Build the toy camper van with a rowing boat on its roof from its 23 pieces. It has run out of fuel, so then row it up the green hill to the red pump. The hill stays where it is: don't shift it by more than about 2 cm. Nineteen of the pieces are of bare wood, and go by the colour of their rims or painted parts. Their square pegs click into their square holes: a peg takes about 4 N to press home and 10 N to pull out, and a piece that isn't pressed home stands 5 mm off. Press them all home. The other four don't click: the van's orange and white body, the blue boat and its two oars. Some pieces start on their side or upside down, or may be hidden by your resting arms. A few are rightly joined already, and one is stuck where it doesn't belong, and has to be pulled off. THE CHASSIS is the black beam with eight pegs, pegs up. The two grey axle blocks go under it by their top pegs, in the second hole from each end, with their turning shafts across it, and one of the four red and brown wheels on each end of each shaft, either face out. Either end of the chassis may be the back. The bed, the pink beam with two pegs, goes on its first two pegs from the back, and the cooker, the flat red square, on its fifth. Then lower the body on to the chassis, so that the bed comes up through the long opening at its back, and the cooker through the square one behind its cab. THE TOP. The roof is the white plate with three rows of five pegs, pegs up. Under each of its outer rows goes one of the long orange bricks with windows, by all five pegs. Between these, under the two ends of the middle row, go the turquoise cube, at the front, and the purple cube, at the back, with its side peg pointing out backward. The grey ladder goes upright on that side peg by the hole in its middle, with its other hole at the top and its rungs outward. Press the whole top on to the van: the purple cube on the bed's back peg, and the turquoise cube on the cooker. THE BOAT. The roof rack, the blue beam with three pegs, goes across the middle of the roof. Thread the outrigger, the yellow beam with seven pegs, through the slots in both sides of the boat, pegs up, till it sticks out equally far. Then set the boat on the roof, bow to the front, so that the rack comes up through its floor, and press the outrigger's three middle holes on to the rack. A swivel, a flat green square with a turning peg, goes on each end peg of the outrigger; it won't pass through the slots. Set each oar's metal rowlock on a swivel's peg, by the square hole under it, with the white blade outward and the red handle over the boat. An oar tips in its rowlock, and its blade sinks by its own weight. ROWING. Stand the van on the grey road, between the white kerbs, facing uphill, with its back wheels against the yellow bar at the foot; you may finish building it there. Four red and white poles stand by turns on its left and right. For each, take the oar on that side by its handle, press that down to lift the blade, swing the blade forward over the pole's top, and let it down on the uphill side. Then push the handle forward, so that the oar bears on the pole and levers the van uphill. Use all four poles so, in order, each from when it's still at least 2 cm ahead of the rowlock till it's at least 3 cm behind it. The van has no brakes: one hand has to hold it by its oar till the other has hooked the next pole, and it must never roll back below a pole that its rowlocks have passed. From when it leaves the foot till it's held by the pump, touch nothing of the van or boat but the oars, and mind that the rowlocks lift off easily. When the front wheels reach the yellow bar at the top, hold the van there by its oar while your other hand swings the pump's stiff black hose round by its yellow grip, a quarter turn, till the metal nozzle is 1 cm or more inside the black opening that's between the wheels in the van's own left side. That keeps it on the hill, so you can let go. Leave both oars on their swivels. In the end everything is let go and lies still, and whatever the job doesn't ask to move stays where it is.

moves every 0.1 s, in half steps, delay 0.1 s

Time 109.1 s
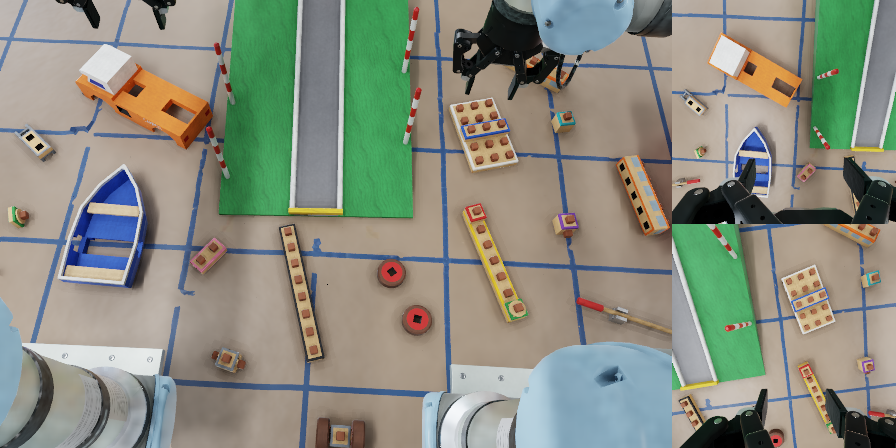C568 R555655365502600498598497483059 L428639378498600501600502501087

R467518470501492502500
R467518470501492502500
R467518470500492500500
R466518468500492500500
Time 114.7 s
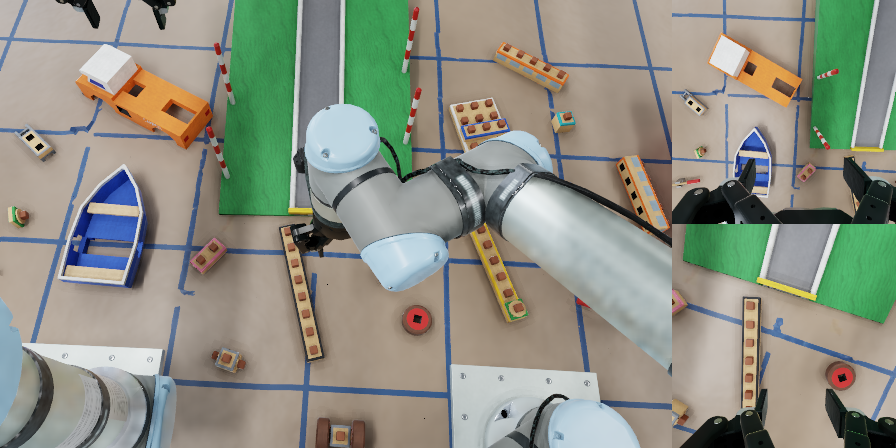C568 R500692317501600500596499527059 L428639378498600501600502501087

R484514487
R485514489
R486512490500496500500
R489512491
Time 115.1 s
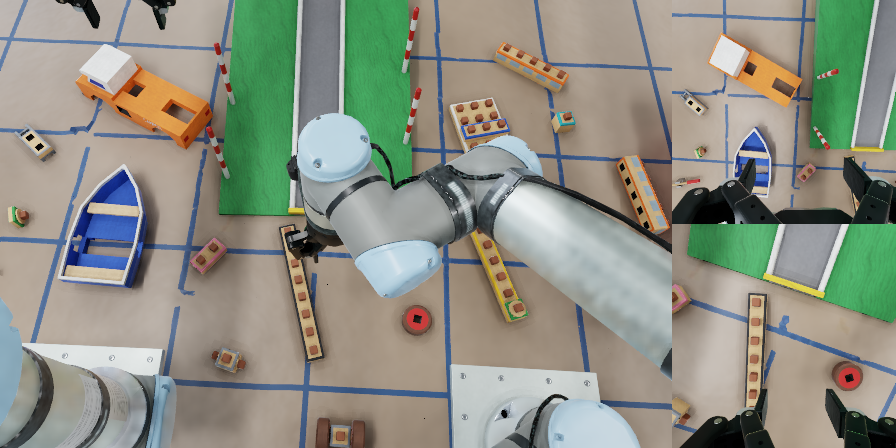C568 R498693315501600500596499529059 L428639378498600501600502501087

R490508492
R493508493
R493508493
R494508495
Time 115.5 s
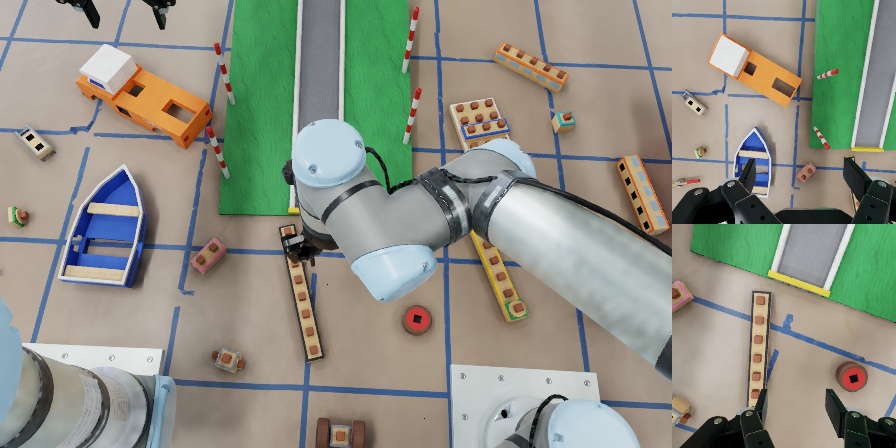C568 R497694314501600500595499530059 L428639378498600501600502501087

R494508495
R492508496
R492508496
R493508497
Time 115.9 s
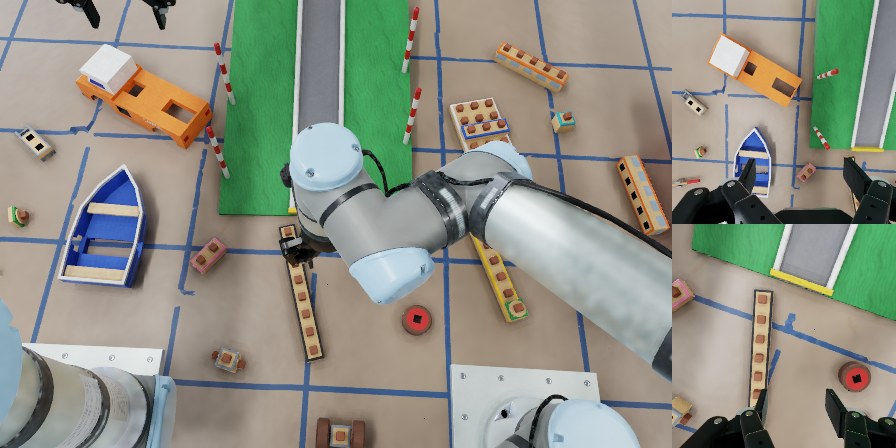C568 R496695314501600500595499530059 L428639378498600501600502501087

R495508496
R495506496
R495506496
R495506496
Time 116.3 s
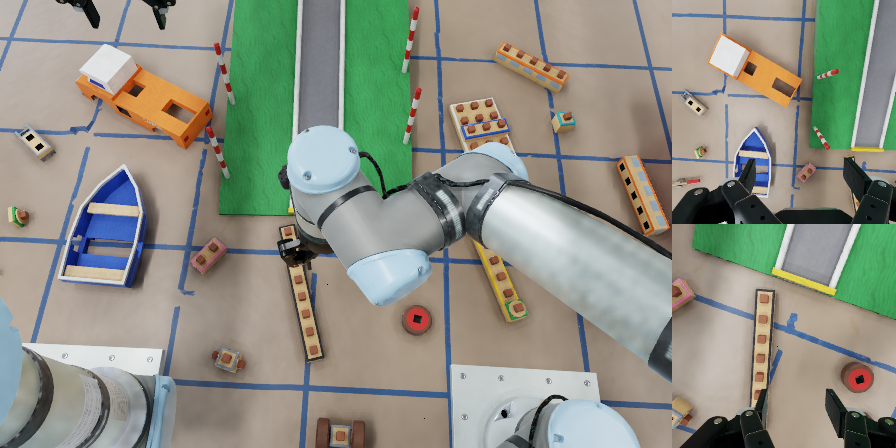C568 R496696313501600500595499530059 L428639378498600501600502501087

R495506496
R495506496
R495506496
R495506496
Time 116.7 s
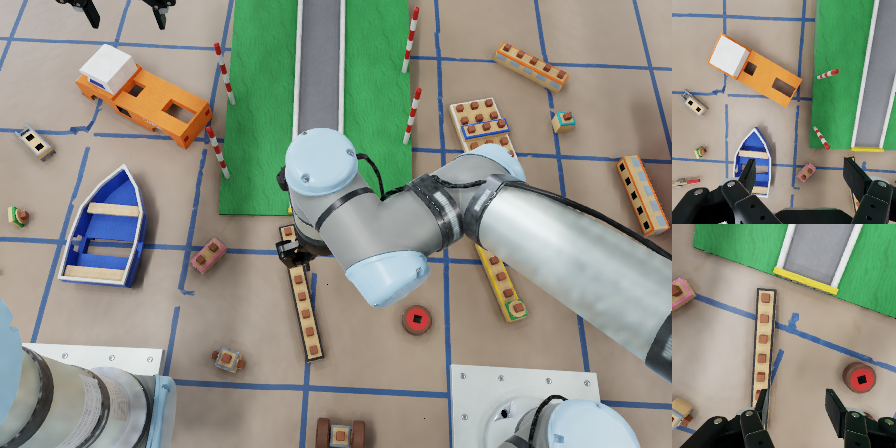C568 R495697313501600500595499530059 L428639378498600501600502501087

R496504498
R496504498
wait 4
R510494500500496500500
R520486501500494500500
R526482502500492500500
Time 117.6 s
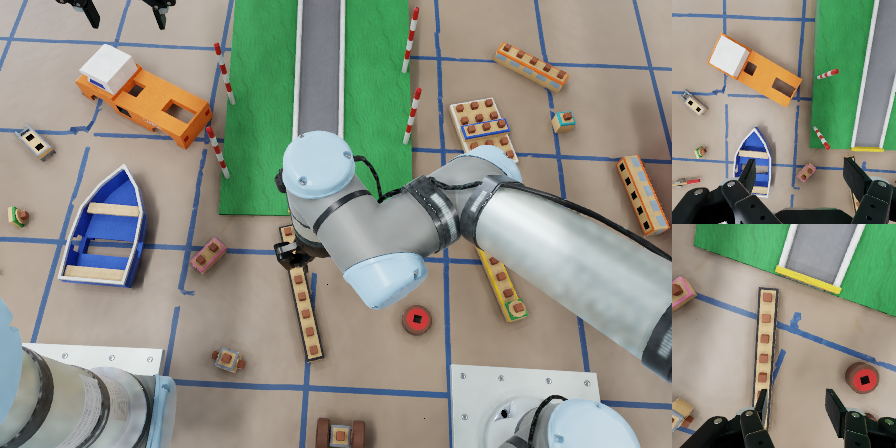C568 R495697313501600500595499530059 L428639378498600501600502501087

R535486505500492500520
R541494506500490500520
R545502505500490500520
R548506506500488500520
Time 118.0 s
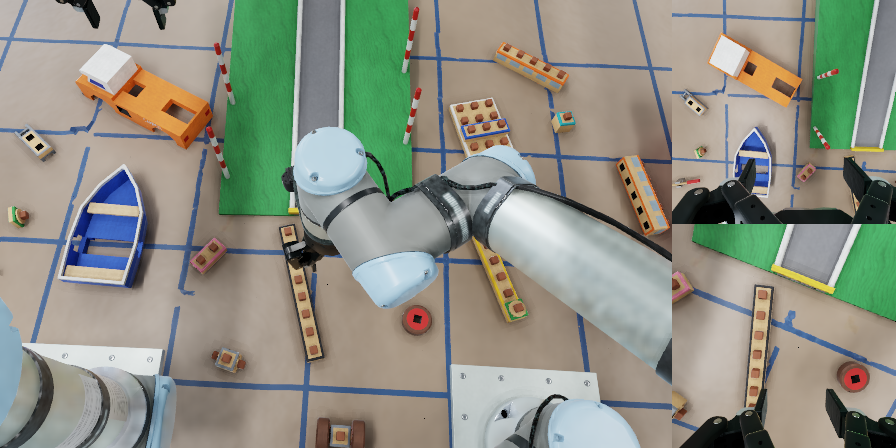C568 R498696313501600500594500534066 L428639378498600501600502501087

R549508505500488500506
R549508507501488502500
R538506505501492502500
R538510505500492500500
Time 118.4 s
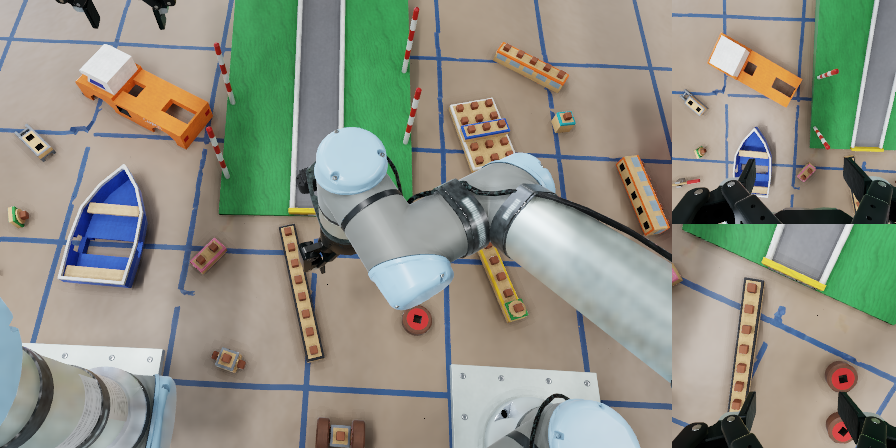C568 R504697313501600499592500538079 L428639378498600501600502501087

R535512505500492500500
R539516504500490500500
R542518505500488500500
R543518506500488500500
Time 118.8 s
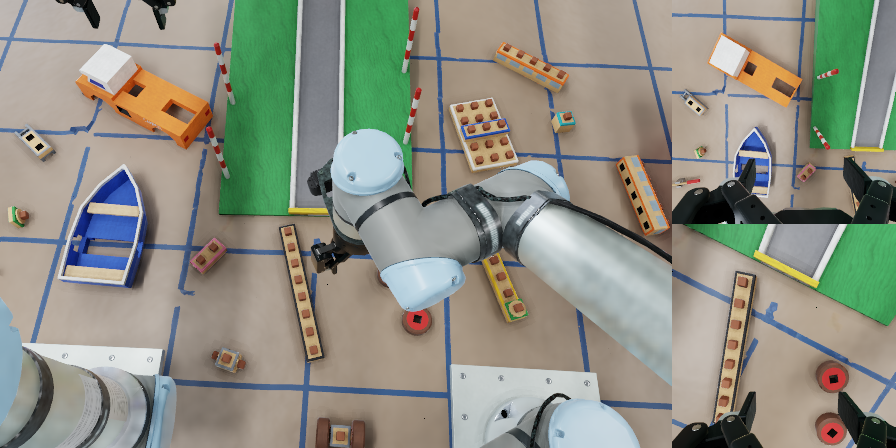C568 R508699314501600499591500542079 L428639378498600501600502501087

R546520507500488500500
R546520507500488500500
R546520507501488502500
R543520506501488502500
